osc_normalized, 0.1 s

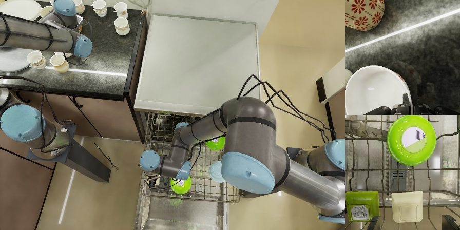R -50 105 -214, 0 -1 -100, -100 -3 0, 82. L 453 563 38, 8 30 -95, -25 -92 -31, 6. Camera -240 19 940, 41 2 -91, 10 -99 2

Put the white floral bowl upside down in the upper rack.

[0.000, -0.003, 0.005, 0.004, -0.003, -0.003, -0.88, -0.003, 0.001, -0.001, 0.000, 0.000, 0.000, 0.99]
